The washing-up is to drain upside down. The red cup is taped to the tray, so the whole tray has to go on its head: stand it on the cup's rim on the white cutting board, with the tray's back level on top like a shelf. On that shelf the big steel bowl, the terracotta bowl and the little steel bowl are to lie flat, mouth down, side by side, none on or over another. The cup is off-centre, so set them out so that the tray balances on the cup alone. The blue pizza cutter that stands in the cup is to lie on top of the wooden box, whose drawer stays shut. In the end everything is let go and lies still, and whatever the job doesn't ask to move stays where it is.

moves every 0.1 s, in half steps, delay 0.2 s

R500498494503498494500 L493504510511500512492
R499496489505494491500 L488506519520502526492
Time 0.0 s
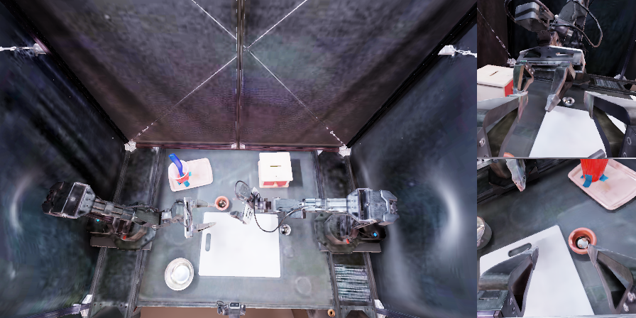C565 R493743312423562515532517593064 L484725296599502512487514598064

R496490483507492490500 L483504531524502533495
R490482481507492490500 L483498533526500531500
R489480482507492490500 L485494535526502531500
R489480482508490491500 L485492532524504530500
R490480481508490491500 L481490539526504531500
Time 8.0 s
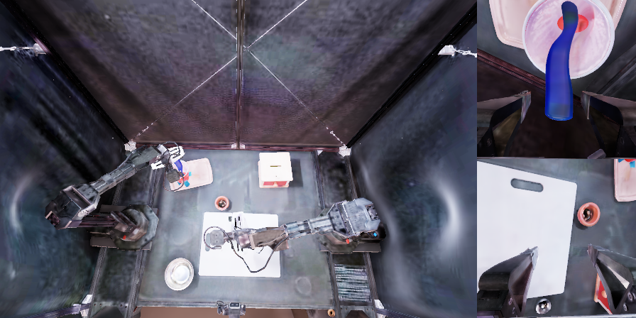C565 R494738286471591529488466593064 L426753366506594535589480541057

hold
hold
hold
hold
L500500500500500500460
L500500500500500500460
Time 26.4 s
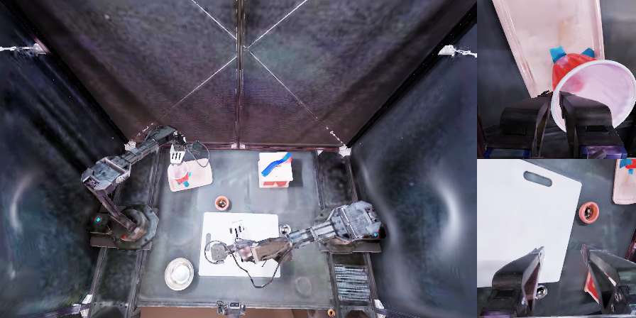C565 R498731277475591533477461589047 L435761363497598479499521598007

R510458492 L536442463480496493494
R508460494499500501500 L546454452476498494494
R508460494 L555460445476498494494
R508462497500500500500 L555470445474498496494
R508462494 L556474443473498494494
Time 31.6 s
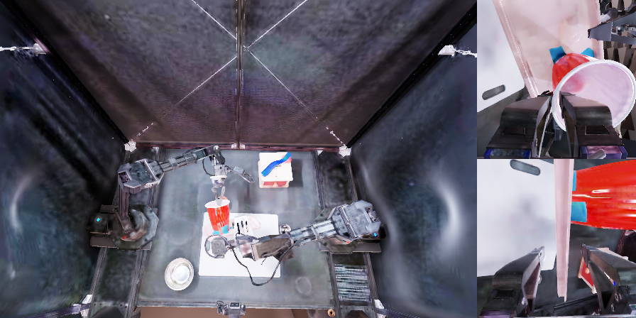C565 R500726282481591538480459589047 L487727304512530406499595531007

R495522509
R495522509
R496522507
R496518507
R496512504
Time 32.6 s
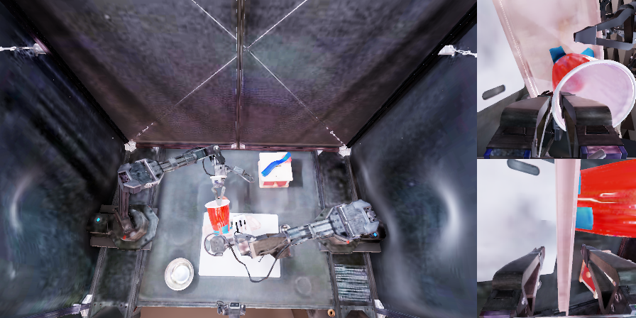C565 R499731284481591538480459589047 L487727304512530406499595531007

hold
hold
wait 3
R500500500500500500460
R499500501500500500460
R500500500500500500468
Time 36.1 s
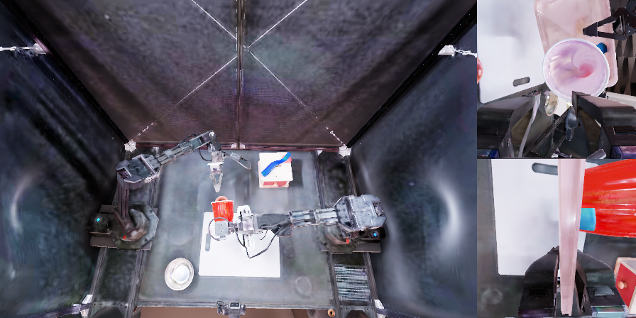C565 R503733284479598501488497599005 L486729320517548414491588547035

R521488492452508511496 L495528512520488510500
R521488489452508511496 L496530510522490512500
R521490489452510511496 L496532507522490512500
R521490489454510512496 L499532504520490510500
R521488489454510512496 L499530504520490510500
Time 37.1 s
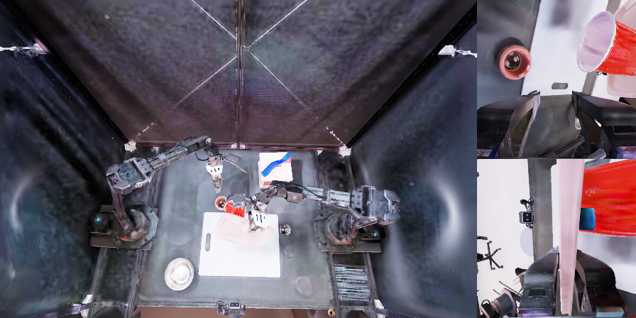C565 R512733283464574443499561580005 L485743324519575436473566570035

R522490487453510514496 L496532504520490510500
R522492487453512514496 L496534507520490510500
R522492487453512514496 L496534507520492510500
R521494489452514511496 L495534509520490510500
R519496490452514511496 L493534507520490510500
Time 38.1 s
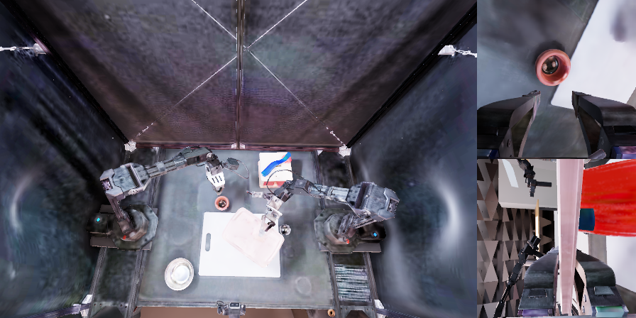C565 R522734280443518420497597524005 L484758328515592465457538582035

R521522495452520511496 L495546506522490509500
R514534499468514506496 L497544503514494505500
R508538500483508504496 L500536500507498504500
R506538500492504503496 L499532499
R504532498495502503496 L497532497
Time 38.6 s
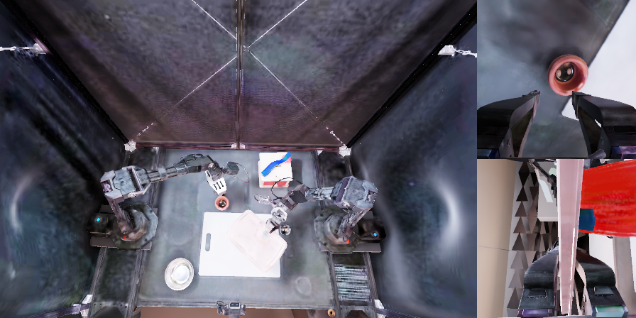C565 R525740280436494424493600498005 L485765329513596477453527584035

R504526498 L496534496500496506500
R504520498 L496530496
R504518498 L497528497
R504516498 L497530497
R504516498497504503496 L496530496
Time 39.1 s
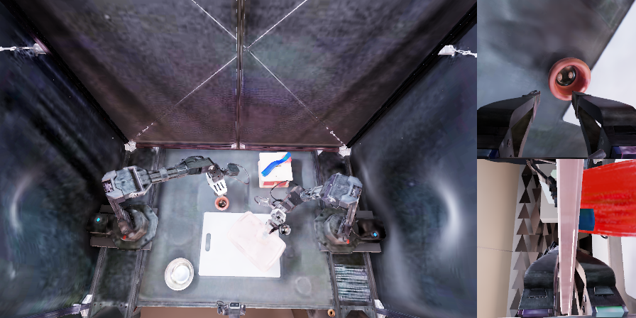C565 R526746280435493424493600496005 L485768328514597478452526584035

R504514498 L496528496
R503508500 L494524497
R504502498 L496522499
R504500498 L496520499
R504500498 L494518497
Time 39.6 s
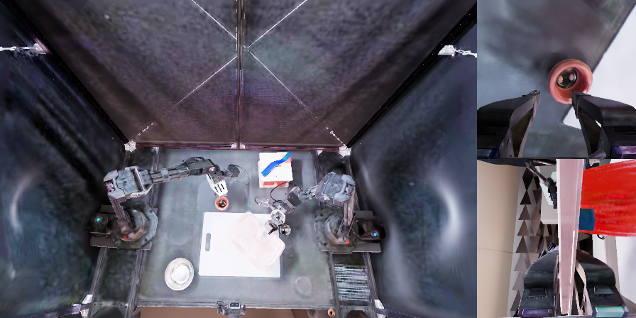C565 R526749280434492425493600496005 L485770328513597478452526584035

R504500498 L494518497
R505498497 L496516499
R504498498 L496514499
R503500497 L496508502
L497504500
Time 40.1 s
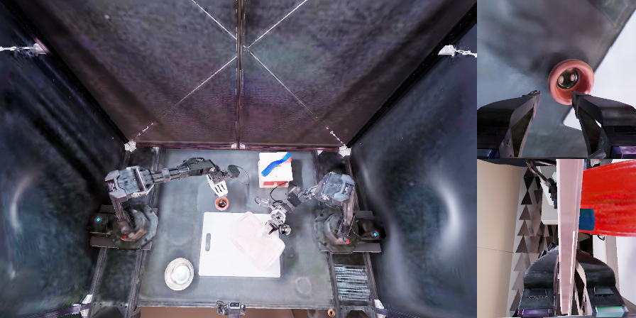C565 R526749280434491425492600496005 L485771328512597477451526583035

hold
hold
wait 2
R499506499501498499496 L503514497
R499510499504498498496 L504526496
R500512500 L504532493
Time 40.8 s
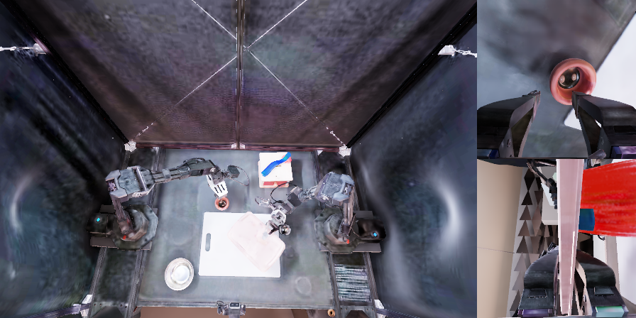C565 R526749280434491426492600495005 L485773328512597478451525583035

R499508501 L503520494
R497508500503498500496 L503516494
R496508502 L504516496
R495508503503498500496 L504516496
R495508503 L504516496
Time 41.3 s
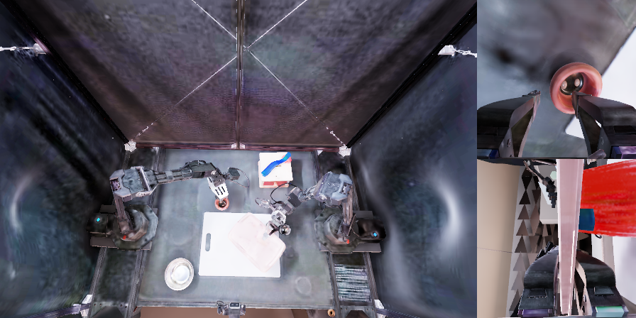C565 R527751279435493425494600496005 L485778327512597478450525583035

R495506503504498498496 L503516494
R496506504 L501516496
R496502504 L501510496
R496500504 L501504499
R495500506
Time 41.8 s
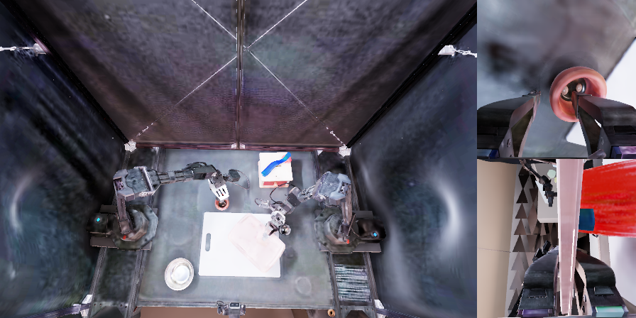C565 R527753279435495424495600498005 L486781326512597478450525583035

R493500505
R495500506
R495500506
R496500504
hold
hold
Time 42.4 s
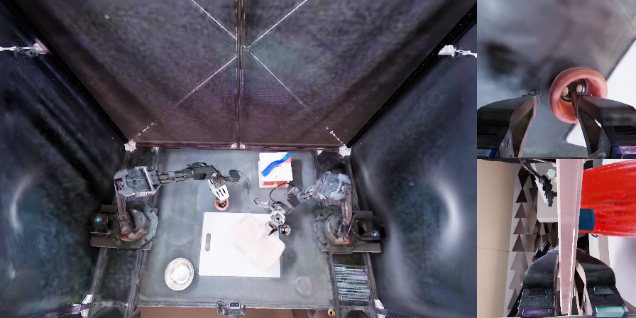C565 R526753279436495424494600498005 L486781326512597478450525583035

hold
hold
R499498501500500500534 L500500500503500500465
R499498501501500501534 L500500500503500500465
R500500500501500501525 L499498499500500500478
R501500499500500500506 L500498500500500500486
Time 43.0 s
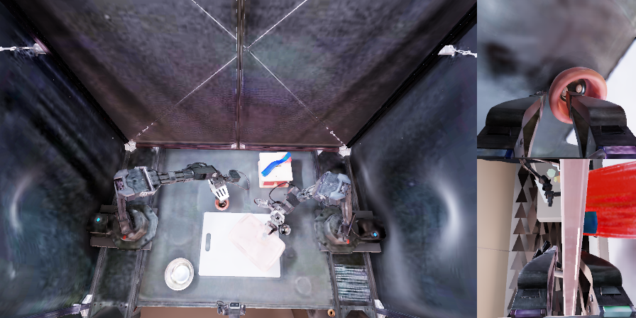C565 R526753279436495424494600498032 L486781326512597478451525583015

L499500499500500500486
L500498500500500500486
hold
R521502522 L499476499
R542504543 L500454497
R544502550 L501446499
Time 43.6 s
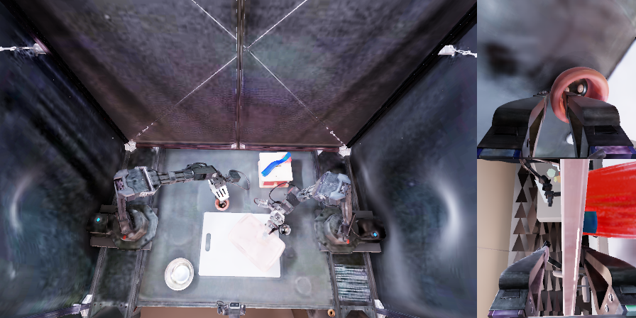C565 R527753280436495423494600498038 L485781326511597478451525583015

R549500550 L511438502507500493490
R556500548 L517436502511498488490
R557500554501502499500 L520434502512498484490
R549474536512508492500 L520436496515496481490
R539450513525512485500 L518438495517496481490
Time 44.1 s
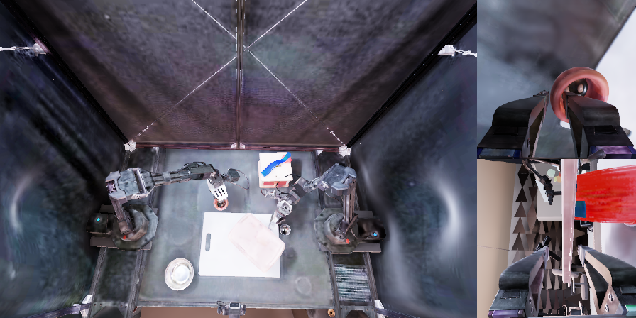C565 R537753293435496424494600499038 L486771324513597481451523584015

R500434521530512479500 L523432486521496476490
R463432545529514477500 L525428482523496472490
R445440553526514483500 L522436485521496473490
R437448549523512486500 L518448489517496478490
R439454544521510489500 L517454493515498481490
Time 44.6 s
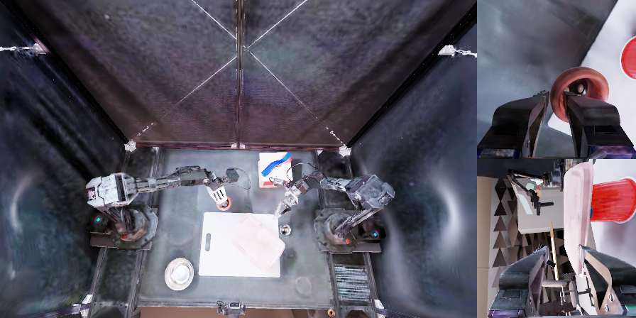C565 R536741302428519433511598517038 L490757321530595495452519586015

R456468528514506494500 L510470498511498488490
R455468529514506494500 L510468498511498488490
R447462535515508492500 L512466495511498485490
R436454542519508490500 L517458493515498481490
R453464528514506494500 L511470497509498487490
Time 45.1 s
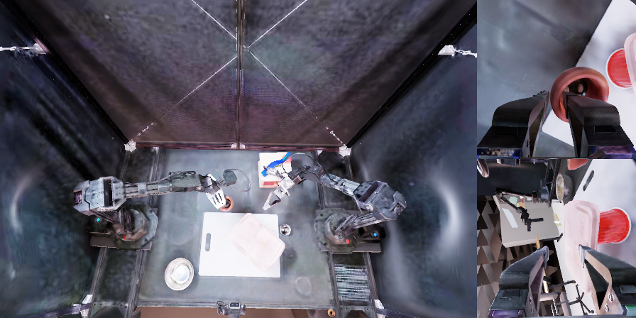C565 R526734310427533440522594526038 L492750319539592504452516586015

R450464525514508494500 L511468497511500485490
R445462528515510492500 L511466497512498484490
R442460529517508493500 L515460495512498484490
R448462526515506495500 L514464494511500485490
R466474517510504498500 L510478501507500490490
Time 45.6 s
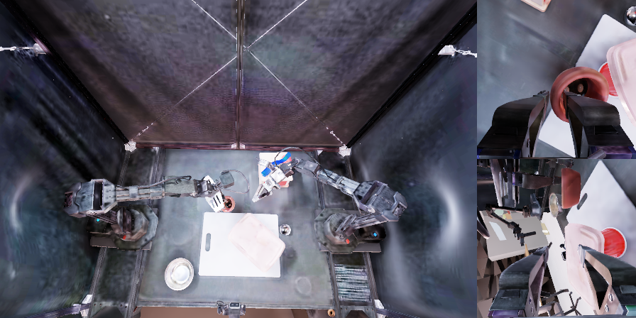C565 R515728316427545449531589533038 L494743317548587511453515587015

R466488507507504498500 L510476501508500488490
R466496502504504498500 L510474501508500488490
R463496499504504498500 L510472498508500488490
R467498500 L510476498508500488490
R470496500504502498500 L508478500507500490490
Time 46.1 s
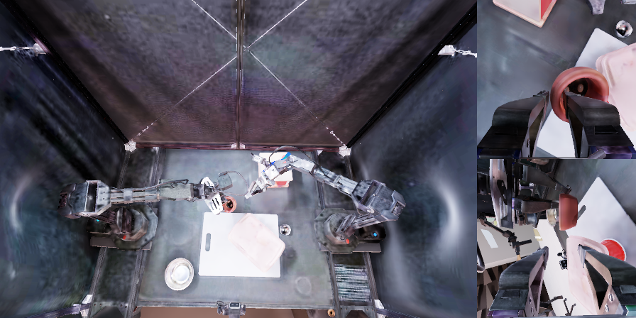C565 R509726318427549454535586537038 L495738315554583515454514588015

R473494500 L508480500507500490490
R473494500504502501500 L507480501505500491490
R473494500 L510480501505500491490
R476494500503502500500 L507484501504500493490
R482492500 L506490503
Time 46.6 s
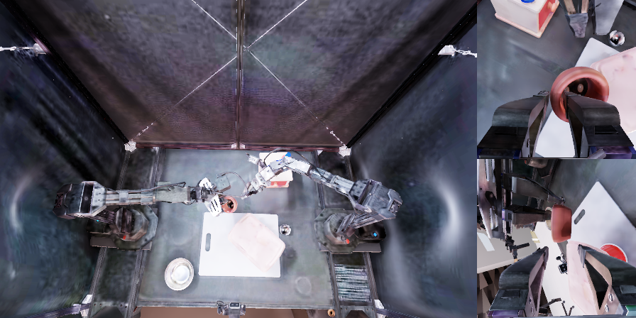C565 R506727318427552455537585538038 L496734314559579518455513588015

R486492501 L506494503
R489492501 L504496504
R490492502 L504494504
R493492499 L504494504
R496496499 L504496504
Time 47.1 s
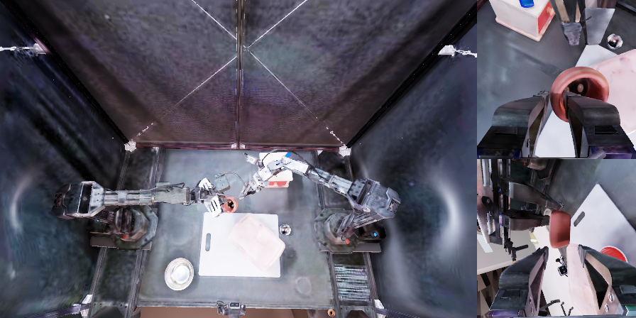C565 R504726318427552456537584539038 L496734314560578519455513589015

R497498500 L504496504
L503496503
L503498503
L503498503
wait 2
R499500499500500500514
R499500499500500500514
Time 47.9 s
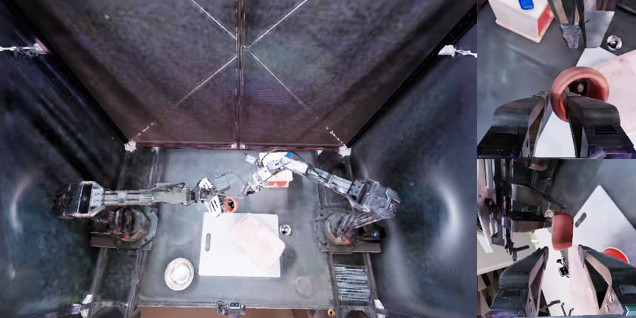C565 R503726318427552456537584539038 L497733314561577519456513589015

R500500500500500500508
hold
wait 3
R491506495
R484510491
R481514485
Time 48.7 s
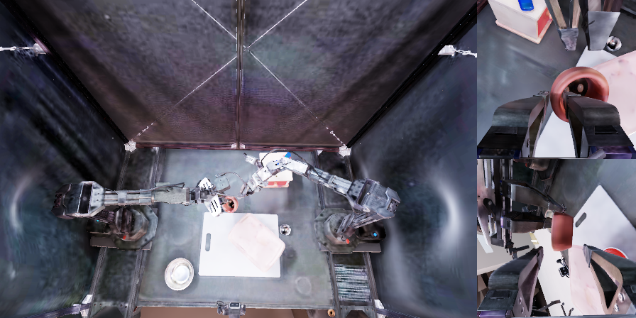C565 R503726318427552456537585538051 L497733314561577519456513589015

R487510488
R488506492
R488506492
R487508491
R488508489504498501500
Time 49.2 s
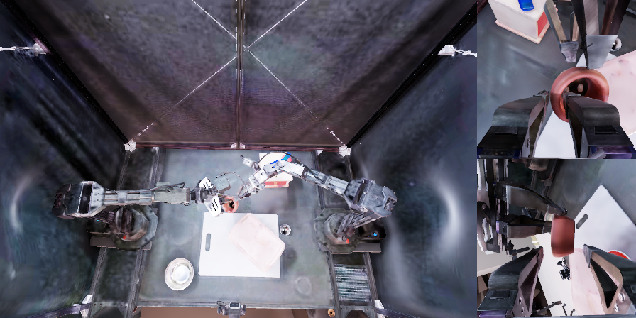C565 R500728316427552456538585538051 L497733314561577519456513589015

R488506489
R491506492
R494504495
hold
hold
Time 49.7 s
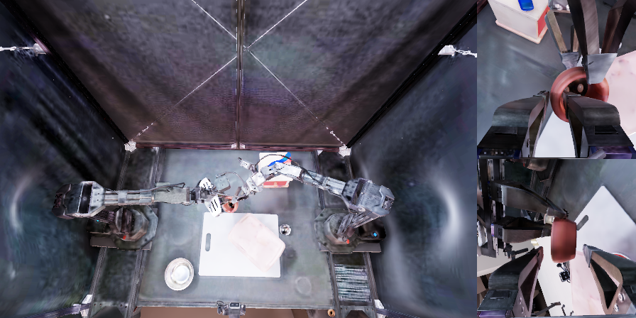C565 R498730315427552457538584538051 L497733314561577519456513589015

hold
hold
R500500497501498501460
R500500497500498500460
R500500500500500500462
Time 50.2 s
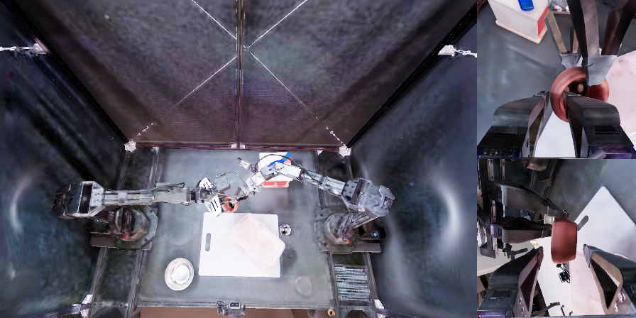C565 R497730314427553457537584540038 L497733314561577519456513589015

R499496499500500500465
R499498499500500500465
R499496499500500500465
R500496497
hold
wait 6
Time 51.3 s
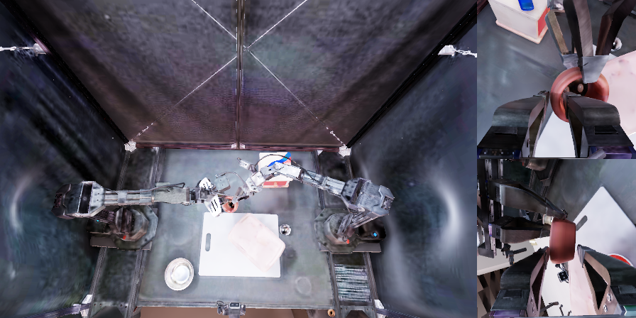C565 R498730315427553457537584540036 L497733314561577519456513589015

hold
L500500500500500500520
L501498501500500500520
L500500500500500500515
R502500507
R502500510
R502500510
R502500507
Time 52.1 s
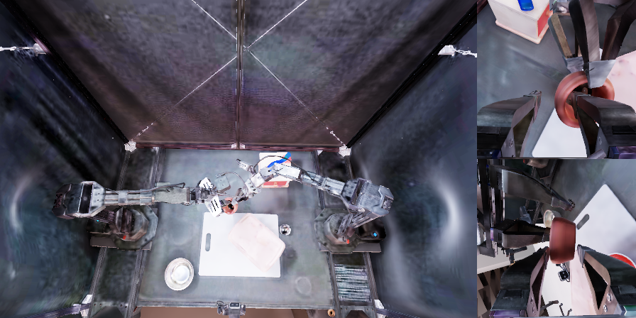C565 R497730313427553456537584540036 L497733314561577519456513589033

R502500507 L481478494
R502500507 L463456491
R504500501507498493490 L457444485501500499500
R508500497513494485490 L457444483504500498500
R512498492523490478490 L465456482507500498500
R513498485530486473490 L471464487508498497500
R515498481534484471490 L477472490510498498500
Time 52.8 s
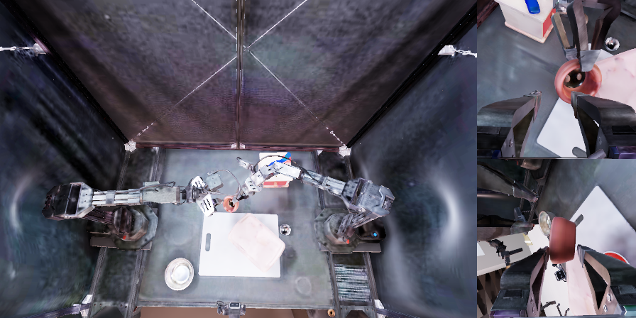C565 R499730315432561459543578545036 L489723313561576522454512588033

R516500482534484471490 L478480494508498500500
R518500486534484471490 L480484493508500500500
R518500486534484471490 L481484494508500500500
R519500485535486470490 L483486495508498500500
R518502483535488470490 L483490495510498501500
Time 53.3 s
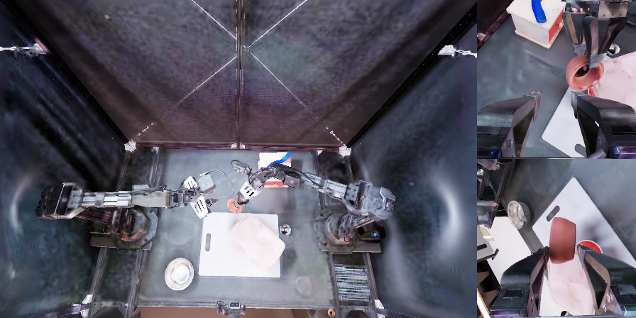C565 R502730312452583470553554565036 L486717313562573528452507587033

R518502483537488471490 L483490495510498501500
R516506485535488470490 L483492495510500501500
R516510485535490470490 L483492495511500499500
R515512486537490468490 L483494495508498500500
R515512484537490468490 L481494494510498501500
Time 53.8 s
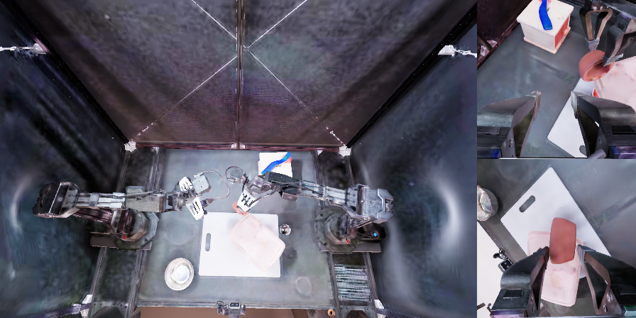C565 R506728308473596491556523579036 L483713313563570534450503587033

R516512485537492468490 L480496495510498501500
R515512484537492468490 L481496497510498501500
R513510485538492470490 L481498497510498501500
R513510485538492470490 L481498497510498501500
R512508487539494471490 L483498495510500501500
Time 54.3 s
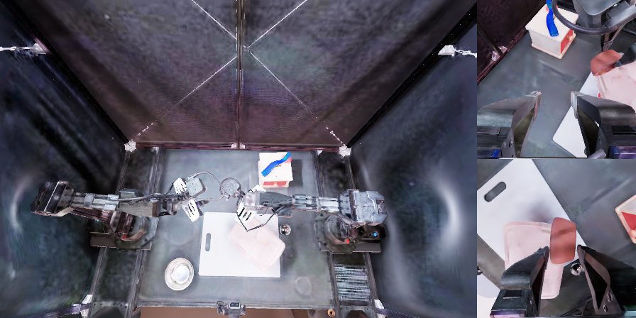C565 R510729304495599515552490585036 L480709313564566540448499585033

R511508485539494471490 L483498495510498504500
R509506484539494471490 L483498495510498504500
R506504484539494471490 L486498495510498501500
R505504483541496472490 L487496494511498499500
R502504483541496472490 L490500496513498501500
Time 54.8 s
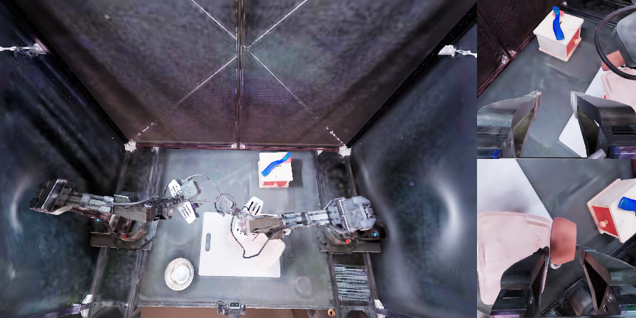C565 R513730300513590541542457580036 L477706312564562546446494584033

R500504482542496474490 L493500496511498502500
R496504480542496474490 L494502497511498502500
R495504479542494474490 L497502500511496502500
R492510479542494474490 L501502501513496501500
R489512477542494474490 L503504503513496501500
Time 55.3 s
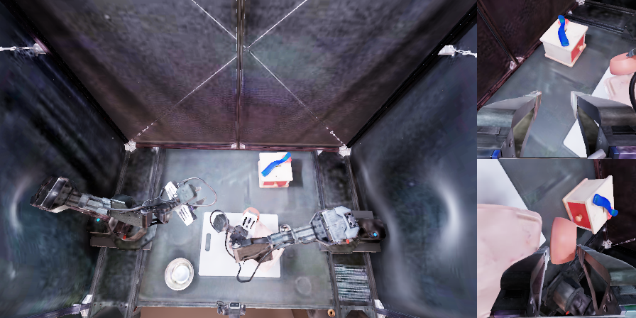C565 R513731296528571564528430565036 L476703312564558551443490582033

R492524482530496481490 L504504504511496502500
R494528489519498490490 L504506504510498504500
R497528497514498496490 L504506501509498502500
R497524500511500499490 L504504501507498501500
R499524499510498498490 L504506498506498503500
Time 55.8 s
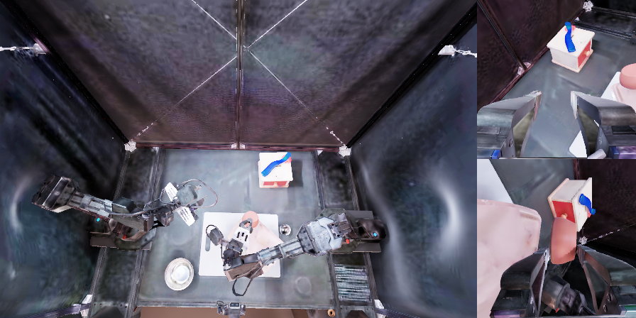C565 R512735293535555576517417553036 L476702313563553557441485579033

R500522497510498498490 L503506500506498503500
R501522496510498498490 L503504500
R501520496511498497490 L504502498506500500500
R503520497510498495490 L504504498
R501516499508500497490 L504504498
